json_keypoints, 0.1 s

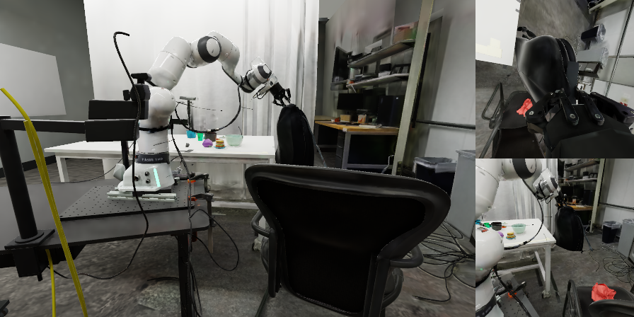R 756 405 327, 65 0 -76, 76 -5 65, 27. Camera 159 -926 330, 19 95 -24, 98 -20 0
{"arm": {"points": [677.4, 404.8, 417.6, 738.1, 405.7, 311.4, 773.7, 403.5, 342.3]}}

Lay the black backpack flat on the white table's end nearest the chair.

{"arm": {"points": [688.8, 453.1, 417.3, 767.6, 448.6, 326.3, 781.8, 447.9, 340.9]}}
